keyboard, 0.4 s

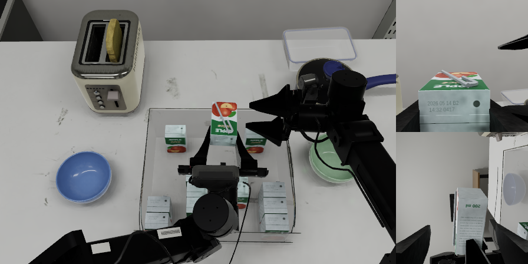R 103 641 405, -100 3 7, 3 100 -2, 70. L 42 652 370, 3 -16 99, 100 3 -3, 50. Camera 898, -1 87 50, 100 1 0

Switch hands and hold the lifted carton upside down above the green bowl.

R> a2 w2 q1 j1 L> a1 w3 i2 q1 x11
